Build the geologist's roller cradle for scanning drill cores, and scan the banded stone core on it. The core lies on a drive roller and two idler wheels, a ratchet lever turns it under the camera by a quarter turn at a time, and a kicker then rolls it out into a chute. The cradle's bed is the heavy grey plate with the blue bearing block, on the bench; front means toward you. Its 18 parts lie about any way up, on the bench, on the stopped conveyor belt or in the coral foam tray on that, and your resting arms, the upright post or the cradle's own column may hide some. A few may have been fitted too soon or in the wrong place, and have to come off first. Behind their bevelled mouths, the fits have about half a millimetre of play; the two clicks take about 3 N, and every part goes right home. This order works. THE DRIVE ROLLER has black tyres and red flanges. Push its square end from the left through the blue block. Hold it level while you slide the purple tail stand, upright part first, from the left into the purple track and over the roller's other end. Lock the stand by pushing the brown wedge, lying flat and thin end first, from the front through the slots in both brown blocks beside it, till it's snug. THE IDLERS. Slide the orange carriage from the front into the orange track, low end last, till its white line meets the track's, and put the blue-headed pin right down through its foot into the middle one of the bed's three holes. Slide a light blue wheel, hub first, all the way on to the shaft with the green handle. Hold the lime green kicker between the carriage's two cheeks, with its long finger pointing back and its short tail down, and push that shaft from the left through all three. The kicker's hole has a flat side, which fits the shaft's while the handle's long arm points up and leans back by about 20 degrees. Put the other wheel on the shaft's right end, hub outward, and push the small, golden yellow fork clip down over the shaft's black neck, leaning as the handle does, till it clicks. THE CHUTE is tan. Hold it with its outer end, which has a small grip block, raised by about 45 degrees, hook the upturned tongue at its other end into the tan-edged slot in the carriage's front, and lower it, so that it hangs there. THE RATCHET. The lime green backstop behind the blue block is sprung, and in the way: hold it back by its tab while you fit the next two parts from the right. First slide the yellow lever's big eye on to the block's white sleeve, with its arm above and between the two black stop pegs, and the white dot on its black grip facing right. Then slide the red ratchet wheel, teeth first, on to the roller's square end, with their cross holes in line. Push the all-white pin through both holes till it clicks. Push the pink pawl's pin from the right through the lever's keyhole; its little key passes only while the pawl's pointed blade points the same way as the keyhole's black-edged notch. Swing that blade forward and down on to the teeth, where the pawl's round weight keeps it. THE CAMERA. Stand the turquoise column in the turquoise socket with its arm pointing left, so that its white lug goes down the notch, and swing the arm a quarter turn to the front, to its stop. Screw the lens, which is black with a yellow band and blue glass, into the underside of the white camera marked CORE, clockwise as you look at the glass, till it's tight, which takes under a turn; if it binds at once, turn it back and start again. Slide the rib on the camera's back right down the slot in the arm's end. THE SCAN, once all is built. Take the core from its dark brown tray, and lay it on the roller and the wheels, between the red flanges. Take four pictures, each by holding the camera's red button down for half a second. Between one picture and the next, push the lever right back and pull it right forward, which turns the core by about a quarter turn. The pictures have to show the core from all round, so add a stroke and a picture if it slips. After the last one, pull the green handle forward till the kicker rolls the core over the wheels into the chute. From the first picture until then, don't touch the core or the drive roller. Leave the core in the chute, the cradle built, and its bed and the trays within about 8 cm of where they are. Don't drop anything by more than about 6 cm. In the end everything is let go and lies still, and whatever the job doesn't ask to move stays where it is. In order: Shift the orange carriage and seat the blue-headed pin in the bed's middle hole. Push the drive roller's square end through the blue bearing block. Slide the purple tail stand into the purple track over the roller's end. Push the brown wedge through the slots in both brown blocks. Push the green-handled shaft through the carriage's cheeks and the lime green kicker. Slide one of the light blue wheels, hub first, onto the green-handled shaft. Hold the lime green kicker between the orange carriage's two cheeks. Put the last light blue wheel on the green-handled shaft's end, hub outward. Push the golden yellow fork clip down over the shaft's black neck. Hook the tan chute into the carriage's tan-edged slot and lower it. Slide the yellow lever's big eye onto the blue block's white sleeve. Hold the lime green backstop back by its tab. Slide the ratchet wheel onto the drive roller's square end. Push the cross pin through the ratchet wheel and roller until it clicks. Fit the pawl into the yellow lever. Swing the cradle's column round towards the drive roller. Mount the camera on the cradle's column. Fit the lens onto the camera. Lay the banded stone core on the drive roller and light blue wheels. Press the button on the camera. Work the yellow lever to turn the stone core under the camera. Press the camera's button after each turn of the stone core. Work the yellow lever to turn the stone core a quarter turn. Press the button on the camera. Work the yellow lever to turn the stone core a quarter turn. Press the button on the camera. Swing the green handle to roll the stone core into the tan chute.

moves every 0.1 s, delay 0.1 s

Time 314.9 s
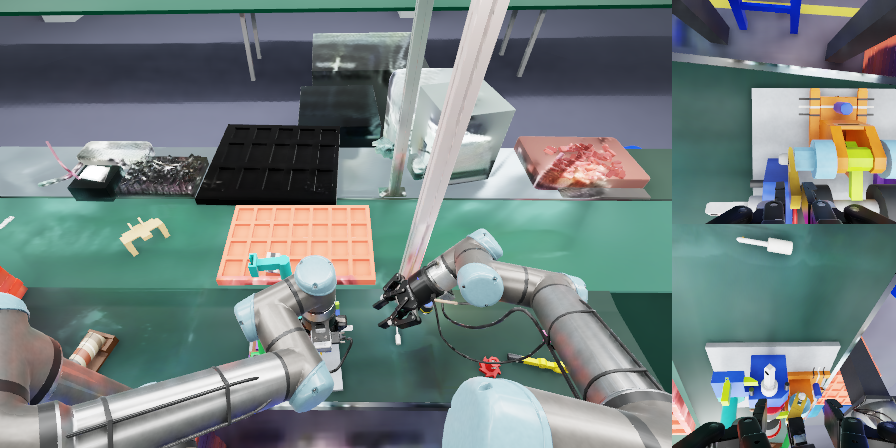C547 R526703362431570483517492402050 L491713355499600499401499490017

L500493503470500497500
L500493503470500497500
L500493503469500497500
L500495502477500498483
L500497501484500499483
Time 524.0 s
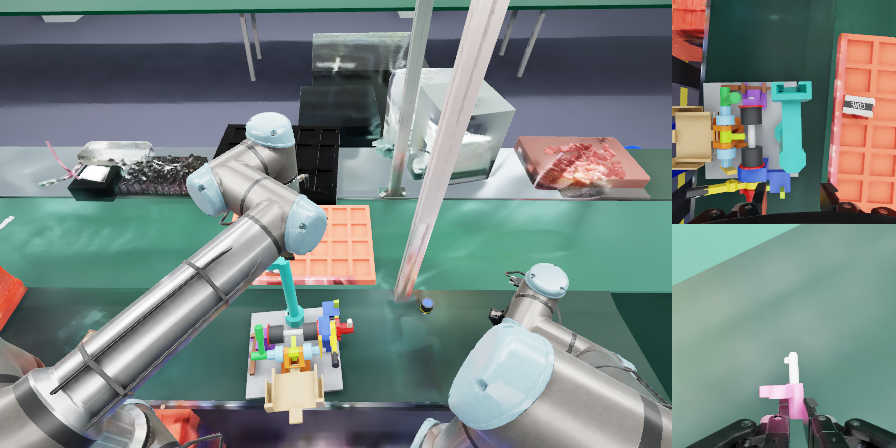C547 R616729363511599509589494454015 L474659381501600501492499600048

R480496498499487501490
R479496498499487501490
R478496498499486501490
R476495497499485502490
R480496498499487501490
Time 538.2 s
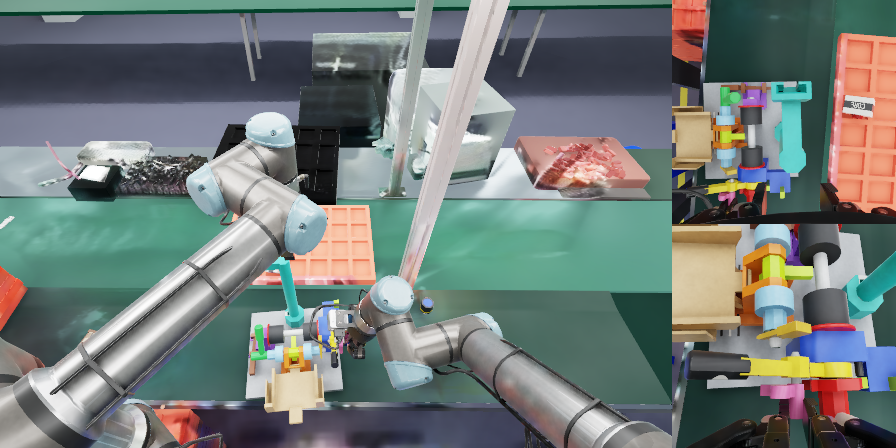C547 R507719355475596516494482598014 L474659381501600501492499600048

R497500500
R496501500
R497501500
R497501500
R497501500
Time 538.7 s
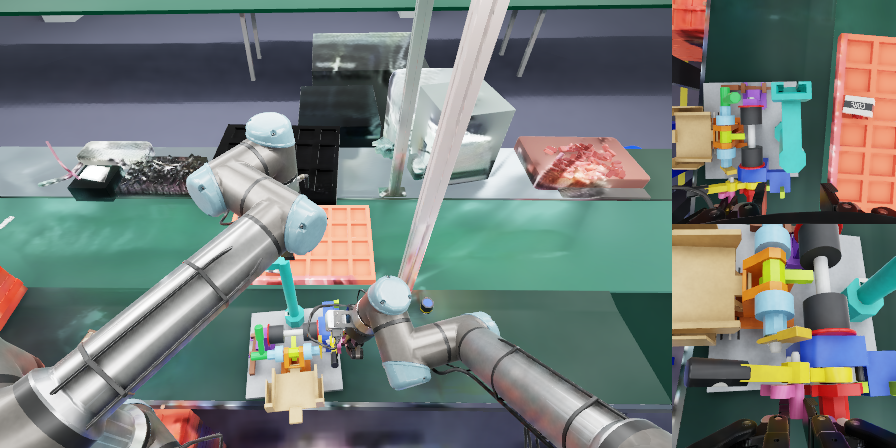C547 R506719355475596516494482598014 L474659381501600501492499600048

R497500500
R497500500
R497500500
R498500500
R498499500
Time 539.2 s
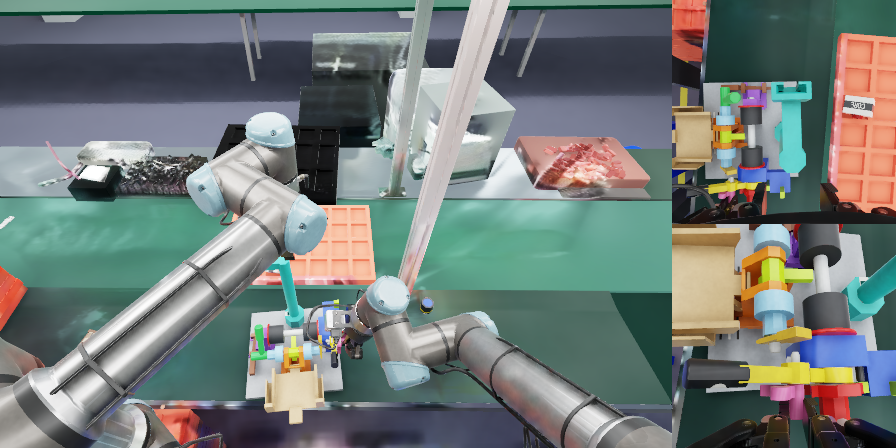C547 R506719355476596516494482598014 L474659381501600501492499600048

R498499500
R498499500
R498499500
R498499500
R498499500
R498499500
R498500500
R498500500
R498500500
R498499500504500500490
R498499500508501499490
R499499500512501498490
R499499500515501498490
R499499500516501498490
R499499500517501498490
R499499500517501498490
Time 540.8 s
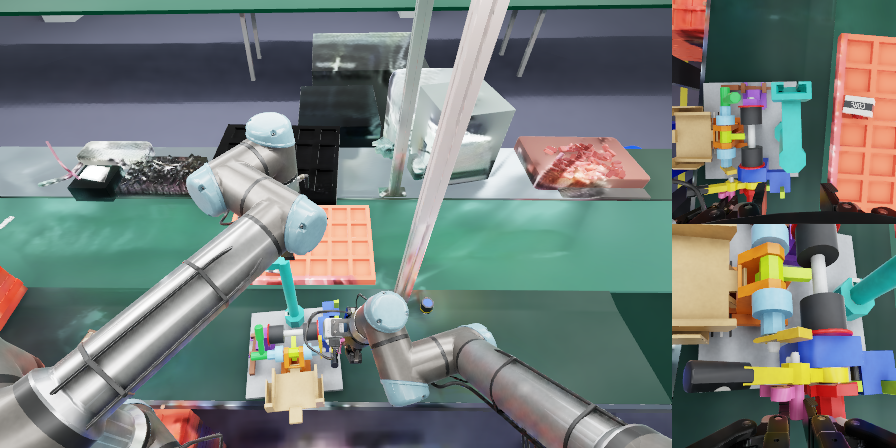C547 R506719355478593529495469595015 L474659381501600501492499600048

R499498500517500499490
R499498500517500499490
R499499500517500499490
R499499500517501499490
R499499500517501499490
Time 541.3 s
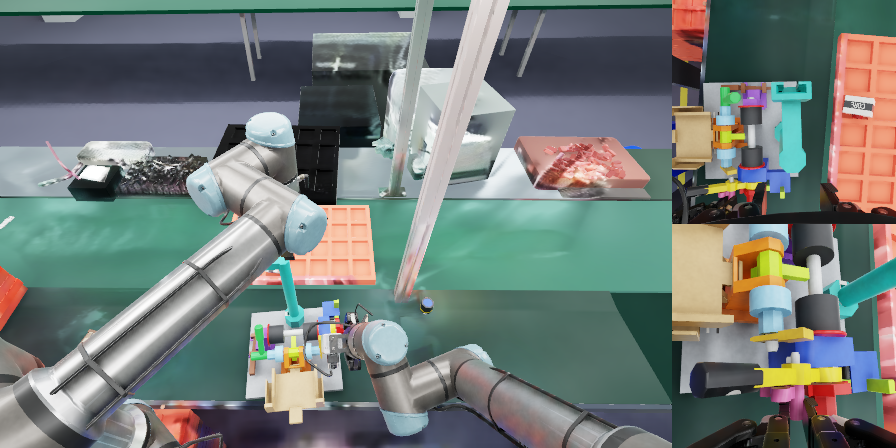C547 R506719355479587545495453588014 L474659381501600501492499600048

R499499500517501500490
R499498500518501500490
R499498500518500500490
R499498499518500500490
R499498499518500499490
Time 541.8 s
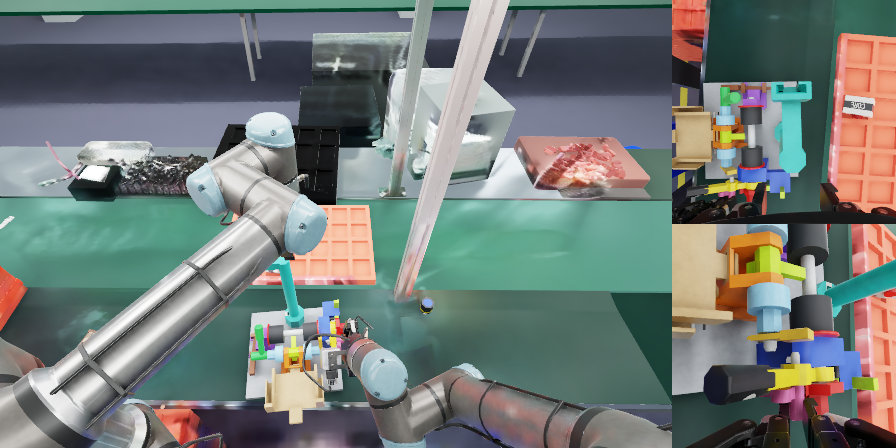C547 R506719355480577560495438578014 L474659381501600501492499600048

R499498499517500500490
R499498499517500500490
R499498499517500500490
R499499499517500500490
R499499499518500500490
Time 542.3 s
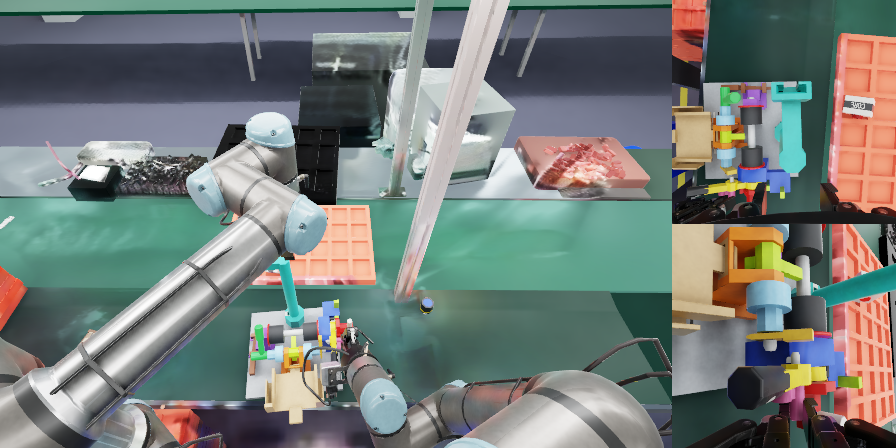C547 R506719355480566573496425566014 L474659381501600501492499600048

R499499499514500501490
R499499499509500501490
R499499499505500501490
hold
hold
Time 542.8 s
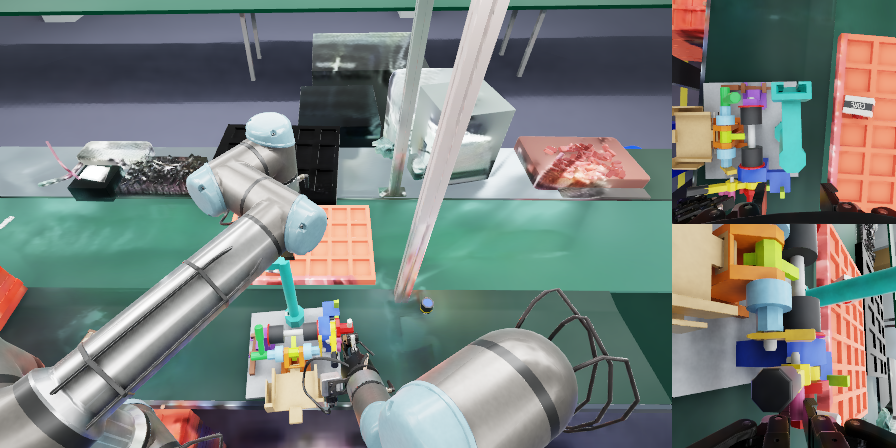C547 R506719355480557580497418557014 L474659381501600501492499600048

hold
hold
hold
R500500500500499500514
R500501501500499500507
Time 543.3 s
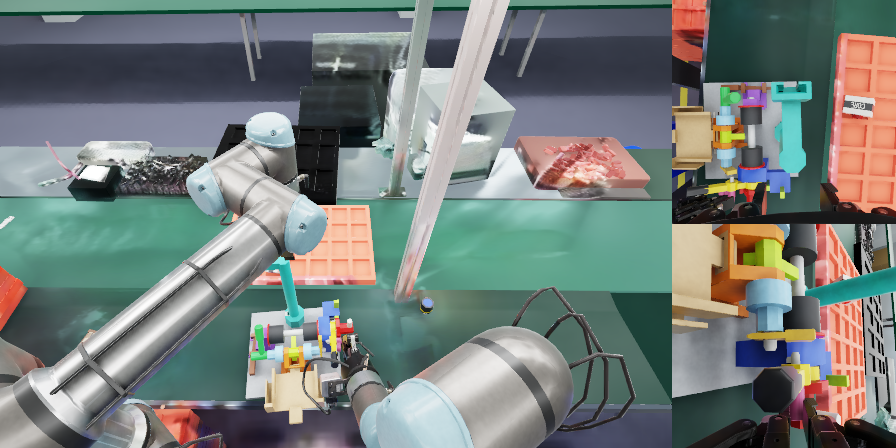C547 R506719355480557580497418557014 L474659381501600501492499600048

R500501501500499500507
R500501501500500500507
hold
hold
hold
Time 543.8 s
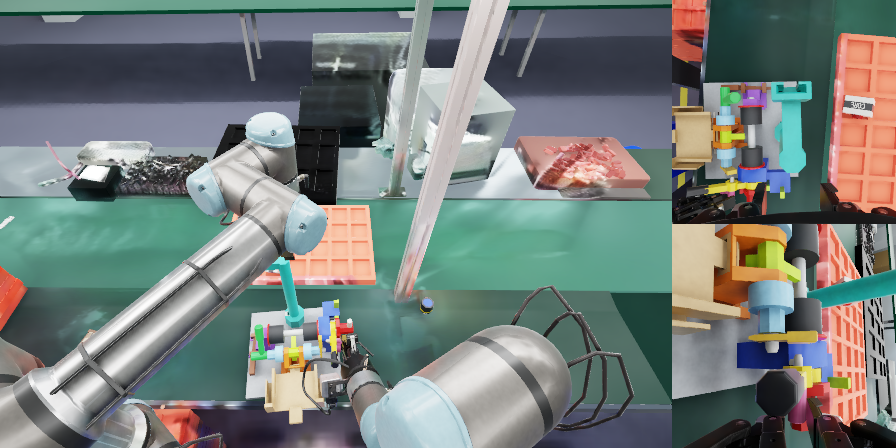C547 R506719355480557580496418557021 L474659381501600501492499600048

hold
hold
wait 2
L497505500
L494509500
L493511500500499500500
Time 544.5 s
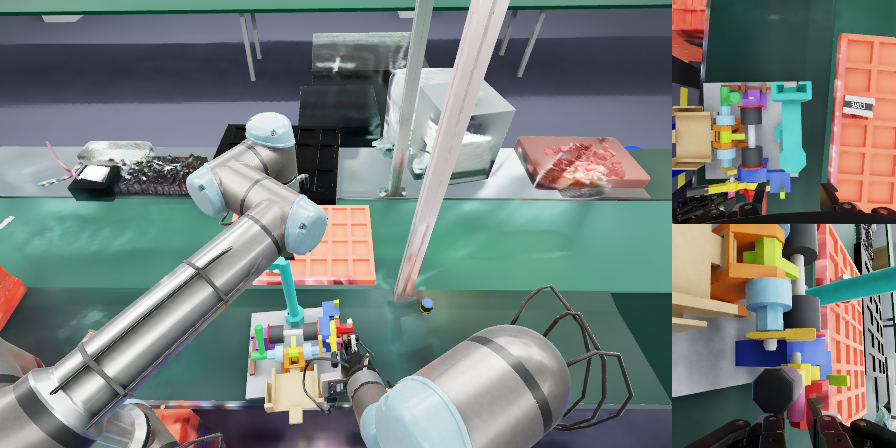C547 R506719355480557580496418557021 L474660381501600501492499600048

L491513500
L491513501
L490514501
L492511501
L493510501500499499500
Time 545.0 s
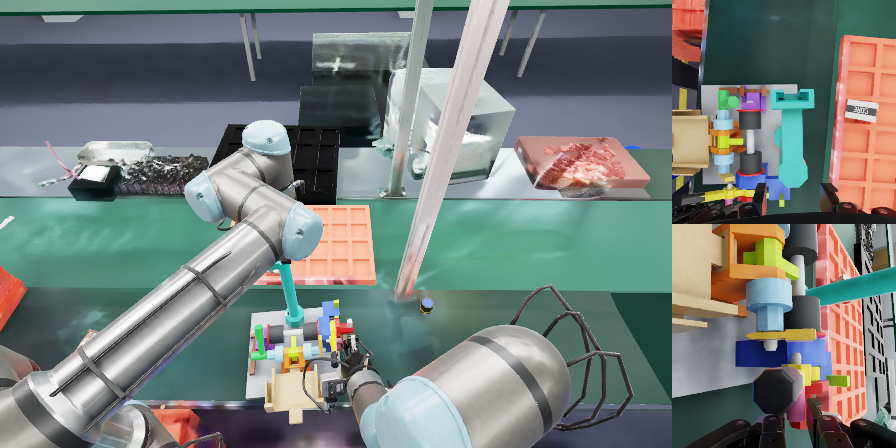C547 R506719355480557580496418557021 L472664381501600501491499600048

L494510500
L494510500
L494510500
L495509500
L496509500
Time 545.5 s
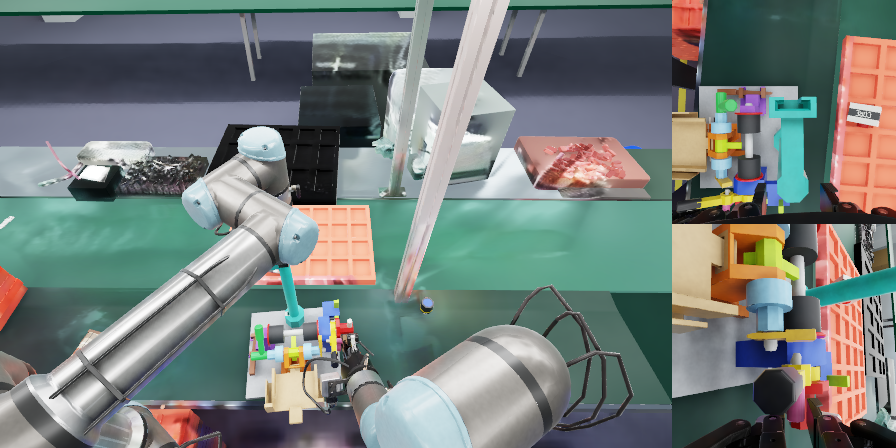C547 R506719355480557580496418557021 L470667381502600501490500600048

L497508500
L498508500
L498507500
L499507500
L499506500
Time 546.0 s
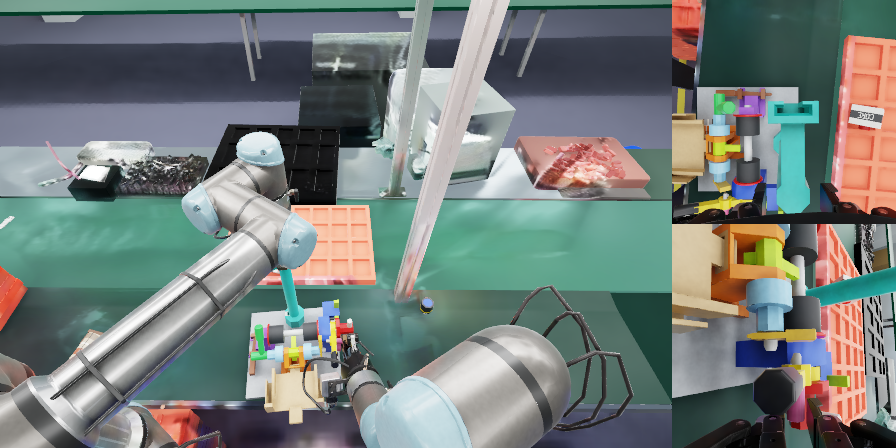C547 R506719355480557580496418557021 L469669381502600501490500600048

L500505500
L500505500
L500504500
L500504500
L500504500
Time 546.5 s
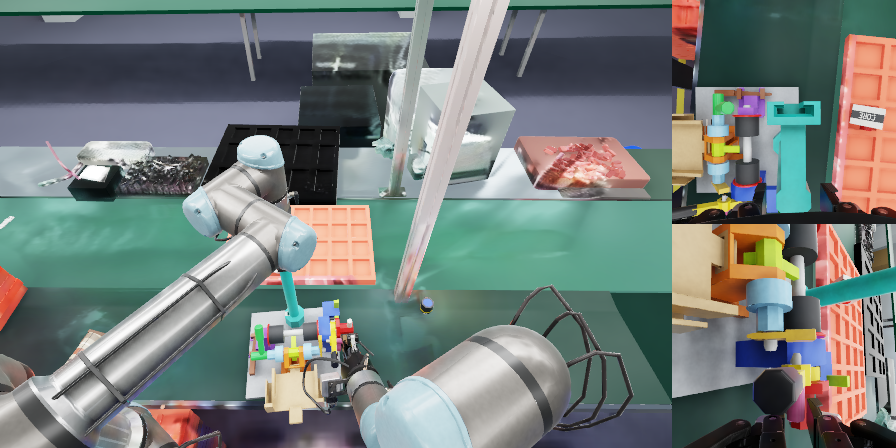C547 R506719355480557580496418557021 L469671381502600501490500600048

L500504500
L500504500
L500504500
L500504500
L500504500
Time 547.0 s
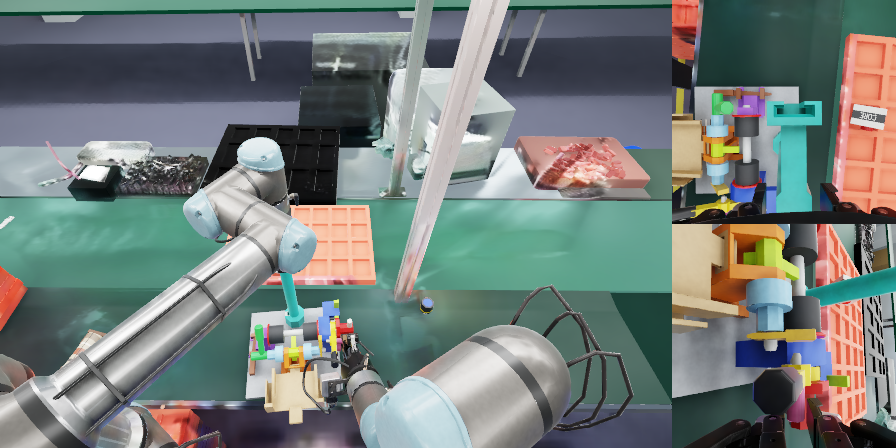C547 R506719355480557580496418557021 L469672381502600501490499600048

L500504500
L500504500
L500503500
L500503500
L500502500500499500460
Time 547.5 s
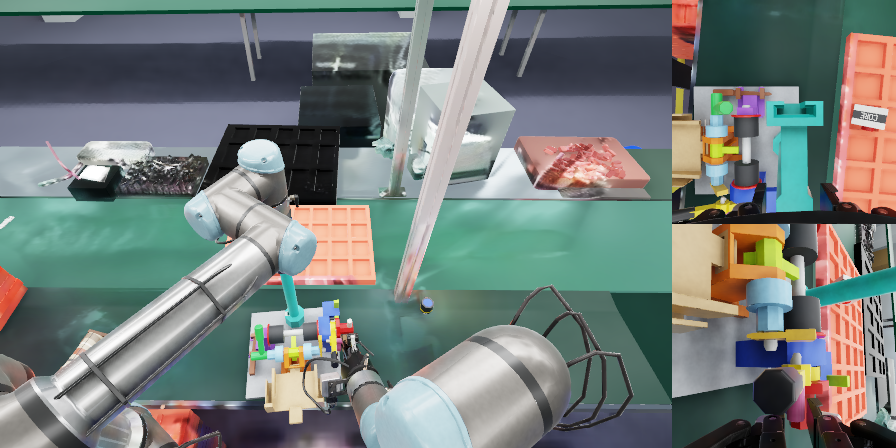C547 R506719355480557580496418557021 L469673381502600501490499600048

L500501500500499500460
L500501500500499500460
hold
L500500500500500500468
L500500500500500500471
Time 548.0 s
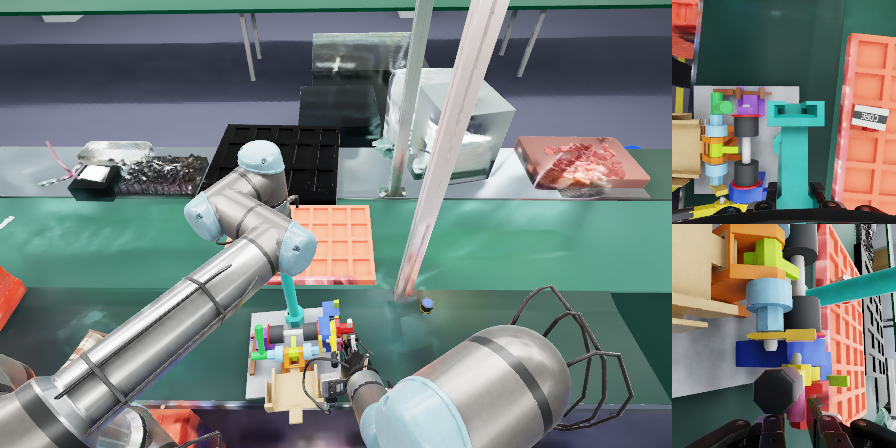C547 R506719355480557580496418557021 L469673381502600501489499599029

L500500500500500500471
L500500500500500500471
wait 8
L500500500500488500490
L500501500499476500490
L500501500499454500490
L500501500498435500490
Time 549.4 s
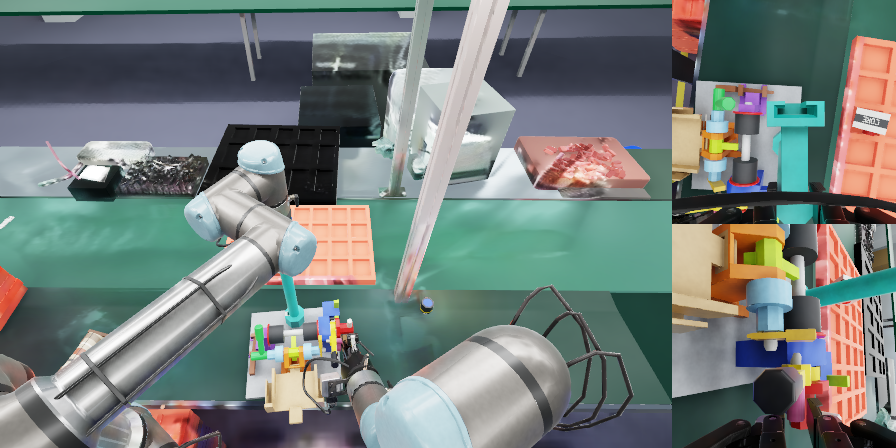C547 R506719355480557580496418557021 L469673382502600501477500597029

L499501500498421500490
L499501500498412500490
L499501500498407500490
L499501500498404500490
L499501499498416500490
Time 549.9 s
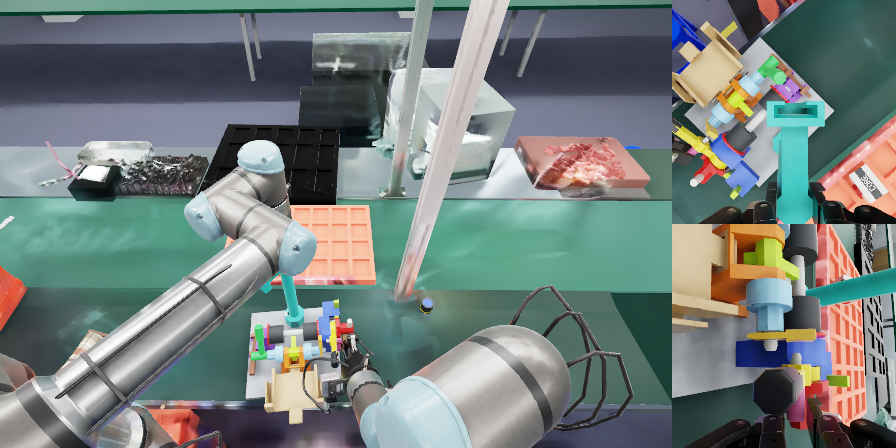C547 R506719355480557580496418557021 L469673382502600501413501549029

L499501499498429500490
L499501499499444500490
L499500499499459500490
L499500499499471500490
L499500499499478500490
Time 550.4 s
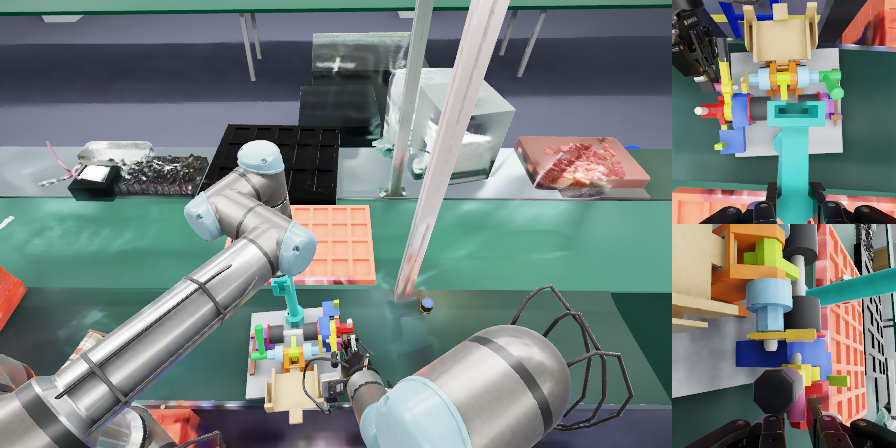C547 R506719355480557580496418557021 L469673382502600501401502488030

L499500499499486500490
L499500500500491500490
L499500500500495500490
hold
hold
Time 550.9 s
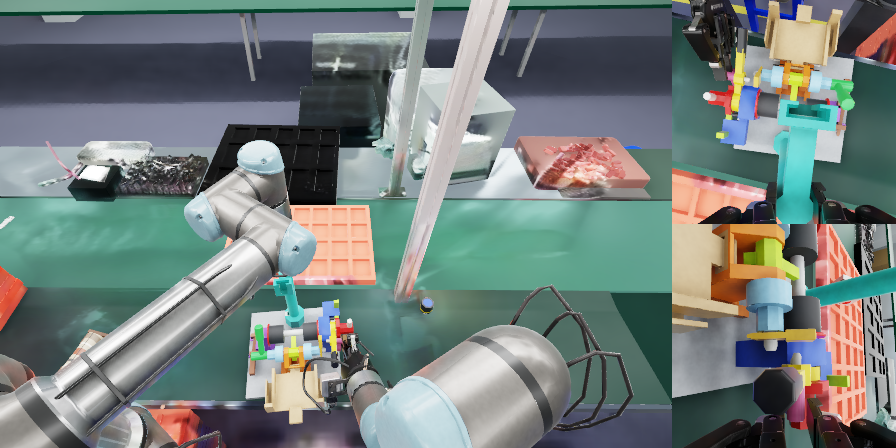C547 R506719355480557580496418557021 L469673382502600501403502476030

hold
hold
L499500499500500501514
L499500499500500501512
L499500499500500501512
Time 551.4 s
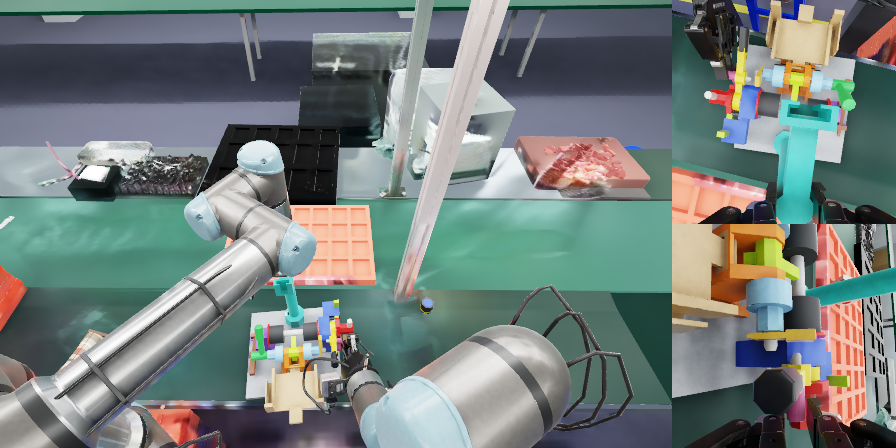C547 R506719355480557580496418557021 L469673382502600501403502476030

L499500499500500500512
L499500500500500500508
hold
hold
hold
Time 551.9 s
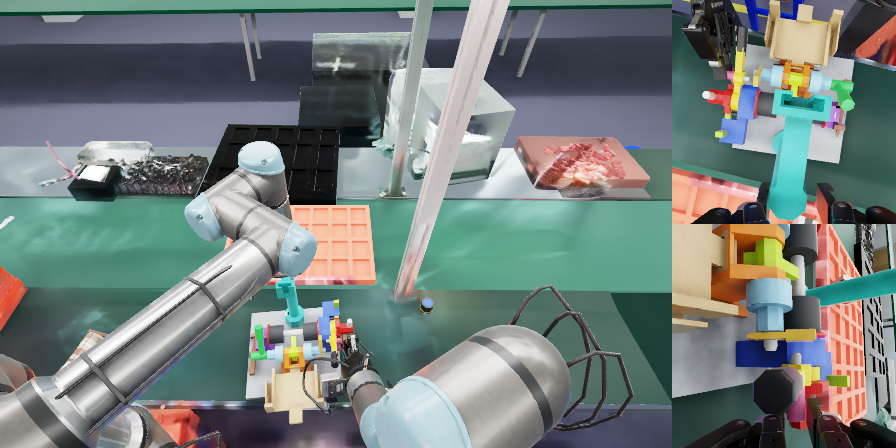C547 R506719355480557580496418557021 L469673381501600501403501475042

R506498498 L500496500
R511497497 L500494500
R517495496 L500491500
R520494496 L500489500
R518495497 L500490500
R519495498498503505500 L500489500
R520496499497506509500 L500487500
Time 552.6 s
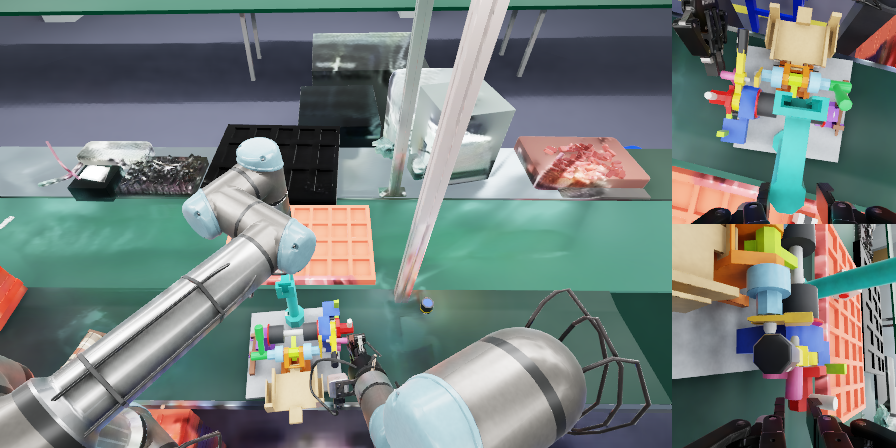C547 R511718354480557580497418557021 L469671381501600501403502475042

R521496499495508512500 L500486500
R521498501493512516500 L500486503500498502500
R520499502491514520500 L499486507500495503500
R519500503489517522500 L499487510500492505500
R519500504488518524500 L499489512500490506500
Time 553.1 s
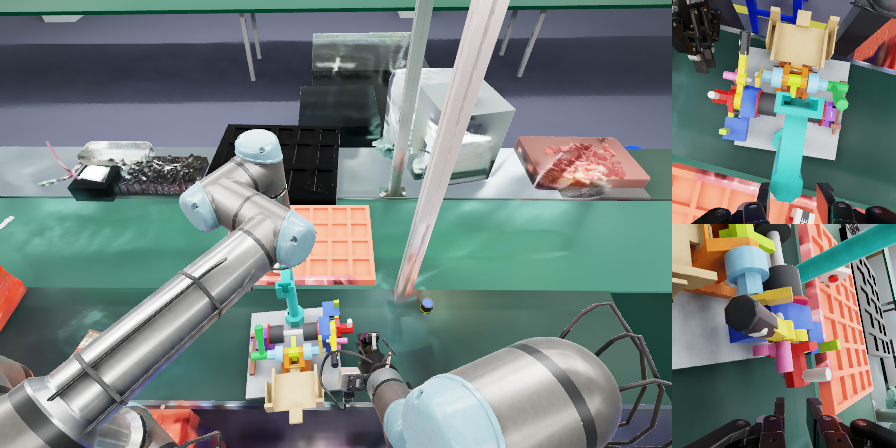C547 R518717355480560577519425563021 L469666383499600501404500472042

R519500504488520524500 L498493514501489507500
R519500504488520524500 L498497515501488507500
R518500504488521524500 L498501516501487508500
R518501504488521524500 L498504517501486508500
R518501504488522524535 L498505517502486509500
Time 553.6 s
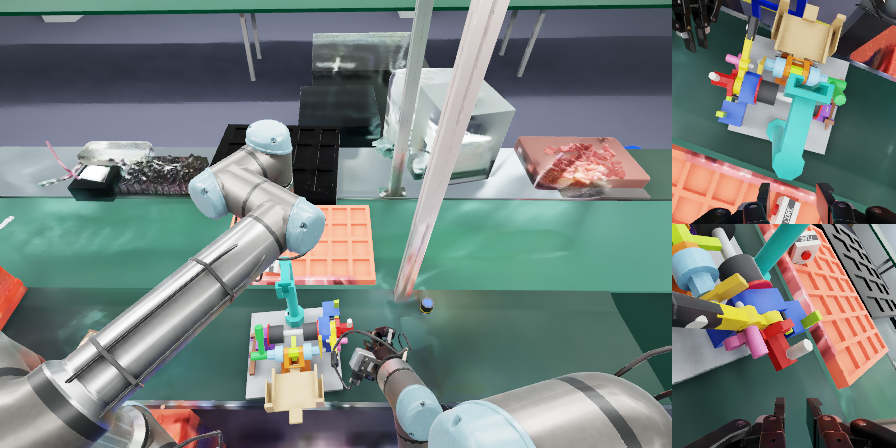C547 R523717356480565574546440565021 L468665386493600501408494462042

R518501504488522524535 L498506517502486509500
R518501504488522524535 L498507517502486509500
R518501504488523523534 L498507517502486509500
R518501504488523523520 L498507517503486508532
R518500504488523523506 L498507517503486508532
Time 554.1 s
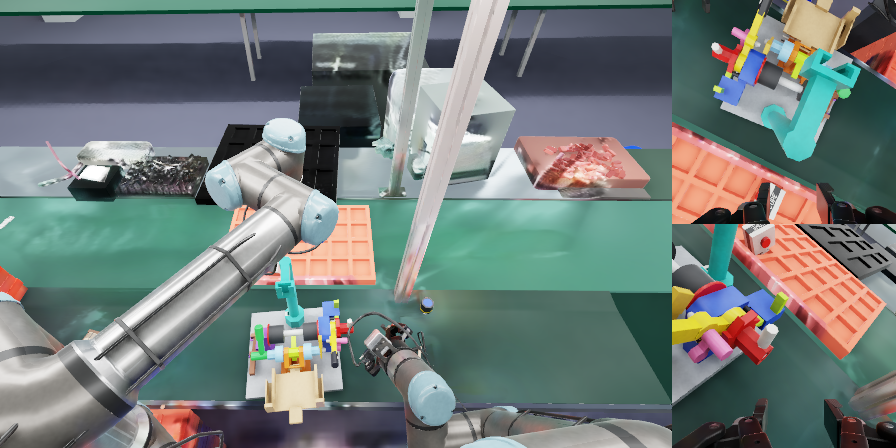C547 R528717358480569569572463558056 L467667391483599501415486448042

R518500505488524522500 L498507518504486508532
R519500505488524522500 L498507518504486509532
R519500505488524521500 L498508517504486509518
R519500505488524521500 L498508517504486509500
R518500505488525521500 L498509516505486509500
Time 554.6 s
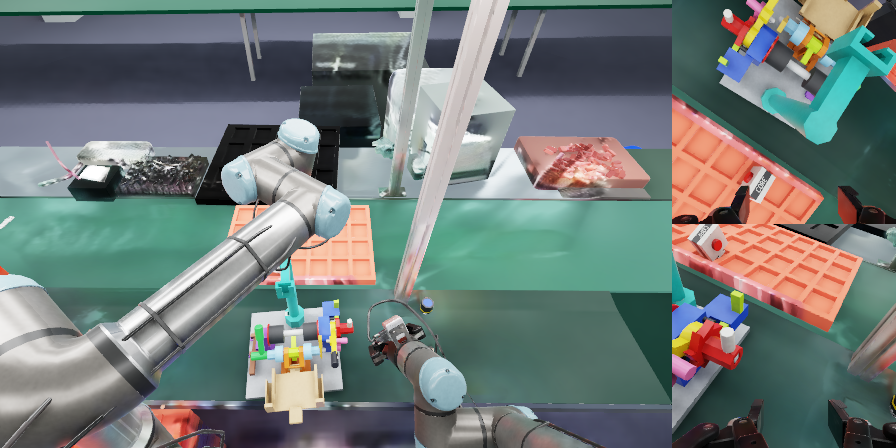C547 R534718359481575564592490539056 L466669397474596501426481435074

R518499506488525521500 L498509516505486508500
R518499506488525520500 L498510516506487508500
R518499506488526520500 L498510516506487508500
R518500506488526519500 L498511515506487509500
R518500505488526519500 L498511515507487509500
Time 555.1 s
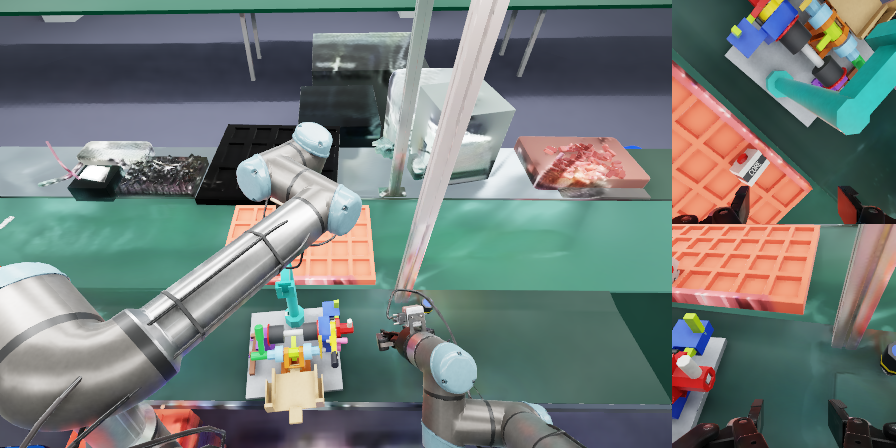C547 R539718361481579558598514513056 L464672402465594502438479424074

R518500505488526519500 L498512514507487509500
R518500506488527518500 L498513514508488508500
R518500506488527518500 L498514513508488508500
R518500506488527518500 L498514513508488508500
R518500507488528517500 L498515512509489508500
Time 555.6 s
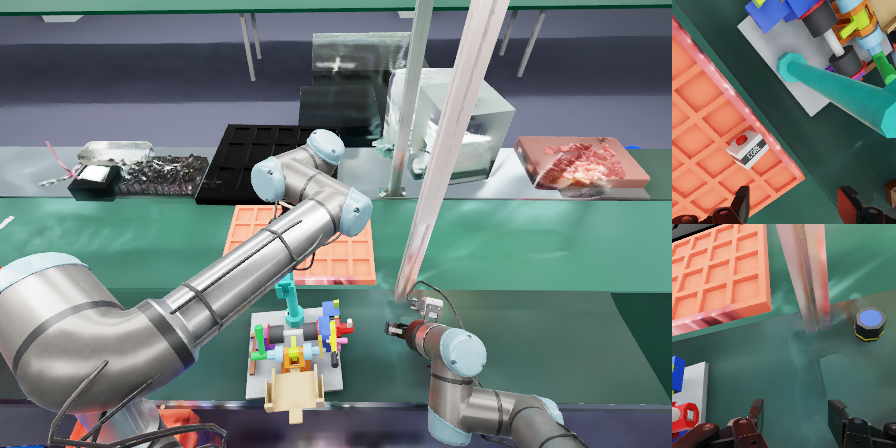C547 R544718363481583553594530486056 L464675405457590504449480416074

R517500507488528517500 L497516511509489508500
R517500507489528516500 L497517511510489508500
R517500507489528516500 L497518510510489508500
R517500508489528515500 L498518510510490508500
R517500508488529515500 L498519509511490508500
